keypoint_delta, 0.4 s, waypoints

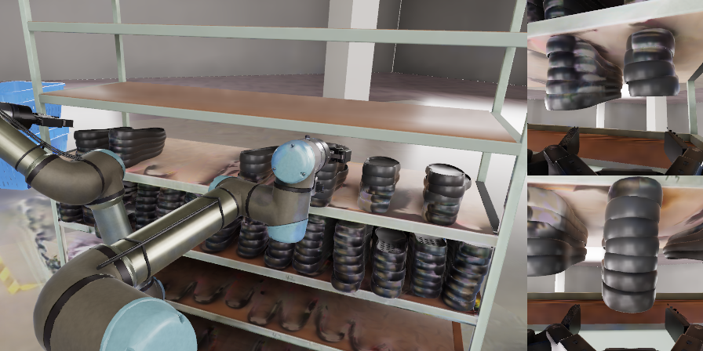R 157 262 978, 32 17 93, -94 -1 33, 88. L -639 272 1289, 60 24 77, -79 0 61, 87. Camera 1319, 1 32 95, 100 -3 0

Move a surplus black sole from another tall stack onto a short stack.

R489498505500501499500501499 L500501500497500504504500498
